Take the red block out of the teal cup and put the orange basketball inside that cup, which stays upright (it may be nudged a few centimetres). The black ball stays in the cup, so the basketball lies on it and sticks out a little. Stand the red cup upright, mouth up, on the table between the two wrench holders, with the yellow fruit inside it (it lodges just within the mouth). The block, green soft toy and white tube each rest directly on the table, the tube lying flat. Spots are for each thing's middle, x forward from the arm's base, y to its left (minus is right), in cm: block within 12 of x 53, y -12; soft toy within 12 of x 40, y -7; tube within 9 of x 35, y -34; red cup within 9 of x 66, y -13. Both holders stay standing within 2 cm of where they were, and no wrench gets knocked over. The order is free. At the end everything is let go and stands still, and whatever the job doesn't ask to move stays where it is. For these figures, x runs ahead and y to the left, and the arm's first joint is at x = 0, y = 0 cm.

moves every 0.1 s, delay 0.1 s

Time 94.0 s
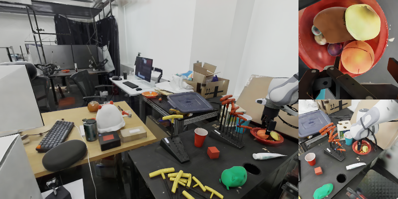C521 R687635450500600497464497407078e692488369

R502521508503500500500
R503513508503500499500
R502506507504500499500
R502502507504500499500
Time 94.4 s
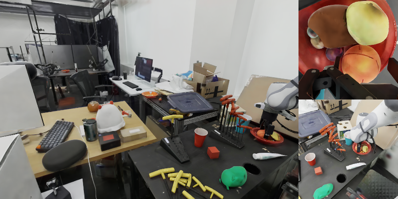C521 R687641451499600497463497407078e692493370

R502501505503500499500
R502500504
R502501504
R502501503
R502501503
R502501503
R502501503
R502501503
R501501503
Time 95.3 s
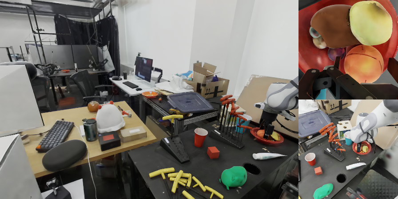C521 R687642451500600498464498407078e692493371

hold
hold
hold
hold
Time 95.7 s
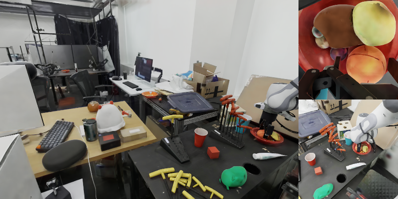C521 R688642452500600500464500407078e692494371

hold
hold
R500499499500500500460
R500499499500500500460
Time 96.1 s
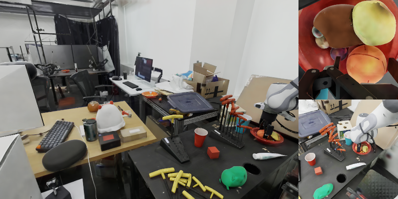C521 R688642452500600500464500407077e691494371

R500499499500500500460
R500499499500500500460
R500499499500500500460
R500499499500500500460
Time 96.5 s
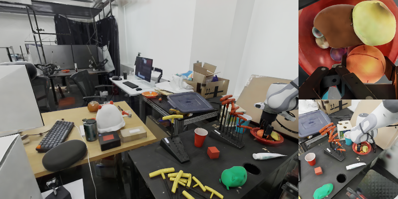C521 R688642452500600500464500407060e691494371

R500499499500500500460
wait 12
R499481501
R499463503
R497443505
R495428504
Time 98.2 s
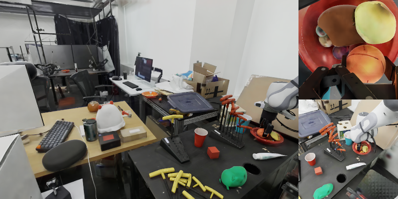C521 R688638454501600501464502407060e691491370

R490427509497501502490
R486431515496500502490
R480452527496499502490
R475472538496499503490
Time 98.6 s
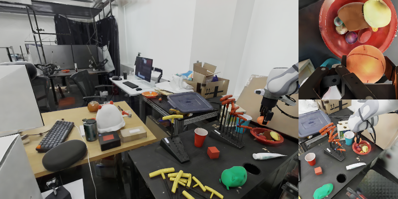C521 R686618460502600503463503407060e688481367

R472491549497498503490
R470504558497498503490
R472512559497498504490
R475516557497499504490
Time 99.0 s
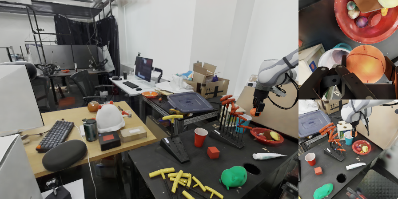C521 R678611472503600502463503407060e683482370

R486516542497499504490
R494514527497499503490
R500512515497499503490
R502508508497499503490
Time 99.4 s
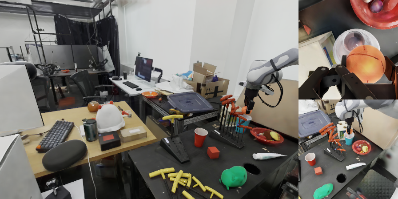C521 R673613483503600502463503407060e678492376

R502506505497499503490
R500504503497499503490
R499504502497499503490
R499504501497499503490
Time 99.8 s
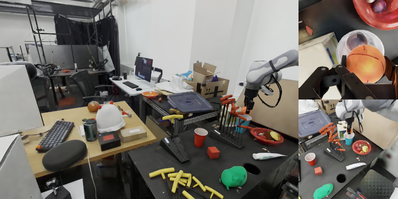C521 R674614484503600502463503407060e678494376

R499504501497499503490
R499504501497499503490
R499504501497499503490
R498504501497499503490
R499504502498499503490
R500503504
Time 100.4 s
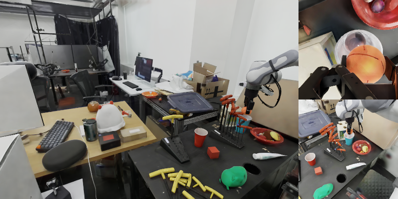C521 R673615483501600501463501407060e678494377

R500502503
R500500503
R500500503
R500499503
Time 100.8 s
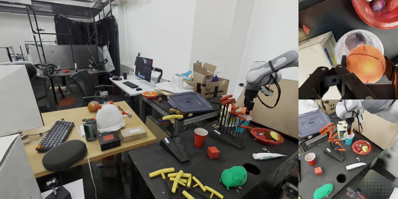C521 R673615484501600500463501407060e678495377

R500499502
R500500502
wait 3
R500500502
R500500502
hold
hold
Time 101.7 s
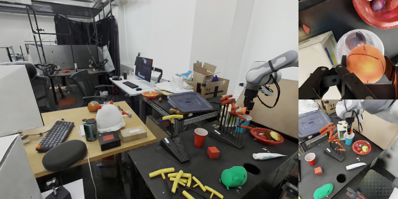C521 R673615484500600500463500407060e678496377

hold
hold
R501509501
R502518502
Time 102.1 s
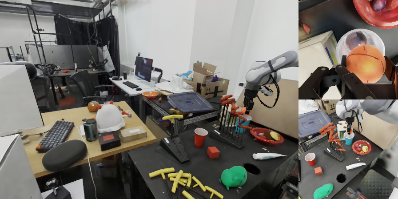C521 R673615484500600500464500407060e678497377

R502524502
R501527502
R501523503
R500517505
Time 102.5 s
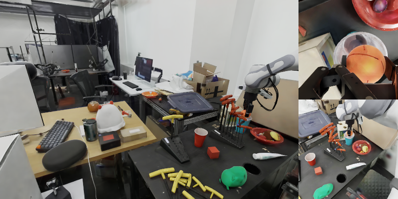C521 R674622483500600498464498407060e677501378

R501509506
R501504506
R501501506
R501500505
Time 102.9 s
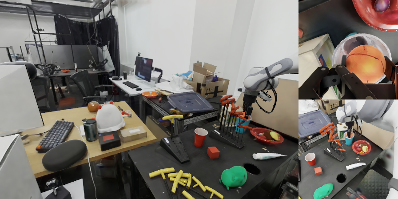C521 R674625484500600498464498407060e677504379

R501500504502500500514
R500501503502500500513
R500501503502500500513
R500501503502500500507
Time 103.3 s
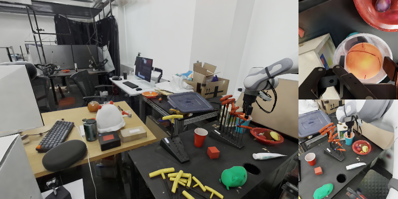C521 R674625484500600498464498407069e677504379

R500501503
R501501503
R501501503
R500501502
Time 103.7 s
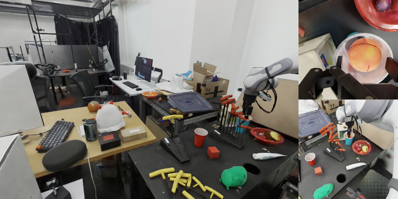C521 R674625484500600499464499407073e677504379

R500501502
hold
hold
hold
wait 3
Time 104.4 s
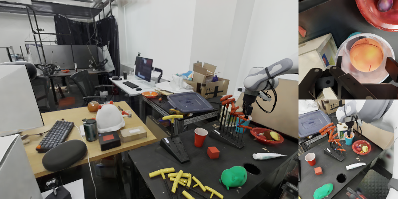C521 R674625485500600500464500407073e677504379

hold
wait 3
R501485496
R503470494
R513469478498510501507
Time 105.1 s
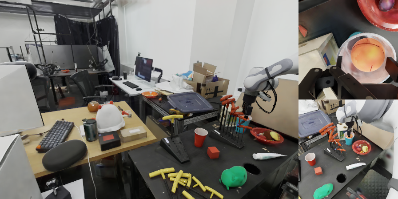C521 R674625486500600501464500407073e677503379

R523470462497521502507
R535482444495531502505
R541492433495536503500
R541499426495538503500
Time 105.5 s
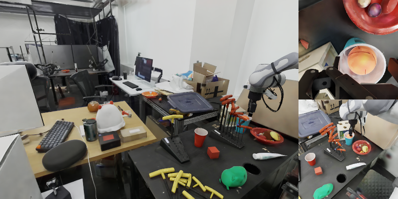C521 R680619480497600500447498415080e681495376

R538501424495539503500
R535501424495539503500
R532499426495538503500
R526496435496534503500
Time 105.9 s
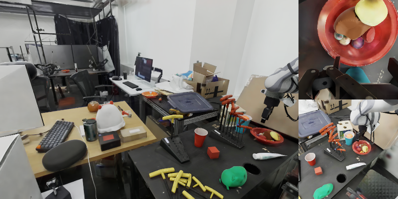C521 R695623461493600498420493441079e688486370

R520494443496529502500
R508491461497519501500
R499490475498511501500
R492489487499506500500
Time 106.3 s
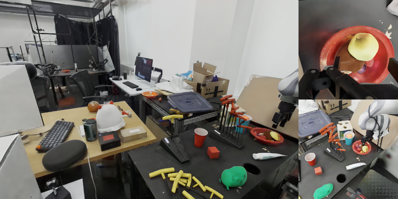C521 R703625448490599497407490464079e692480365

R490490492499504500500
R491491493
R492491494
R492491494
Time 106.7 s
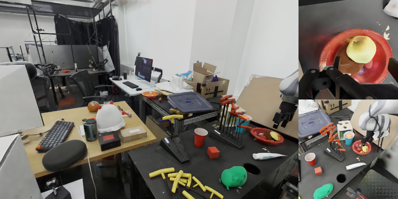C521 R703624446490599497406490467079e692479364

R492492495
R492492495
R492492495
R492492495
R492492495
R493492495
R495494497
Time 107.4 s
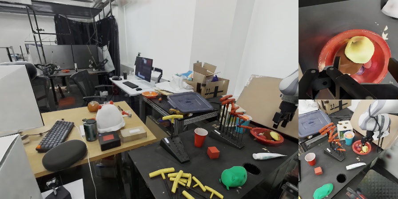C521 R702623446490599497406490468079e692478364

R497496498
R499499498
hold
hold
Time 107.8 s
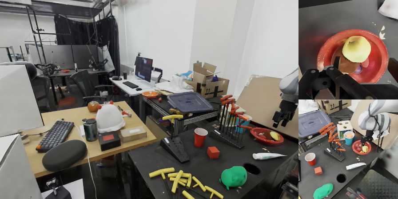C521 R701622445490599497406490468079e691476363

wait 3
R499516500
R499533500
R499542500
R500548502
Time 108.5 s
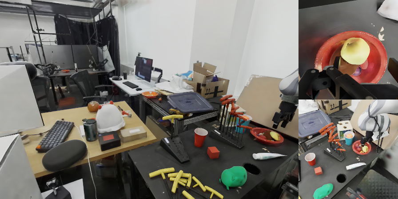C521 R701625444490599496406489469079e691478364

R503548505
R505545508
R506538511
R507532511
